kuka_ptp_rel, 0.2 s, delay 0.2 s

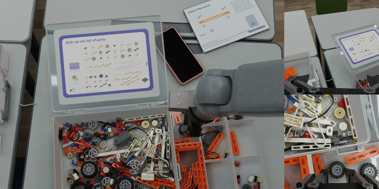R joints 45 75 -116 94 86 -27 -12, 422 -51 21, 2 14 -99, 99 -14 0, 29. L joints 136 -49 -111 -124 -58 30 44, 304 438 322, 76 -31 -57, -39 -92 -1, 101. Camera 117 82 1223, 32 -2 -95, -6 -100 0

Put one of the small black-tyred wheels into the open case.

R: PTP_REL {A1 3.58, A2 -1.28, A3 0.19, A4 2.48, A5 0.41, A6 -1.06, A7 -1.30}
R: GRIP(0.0)
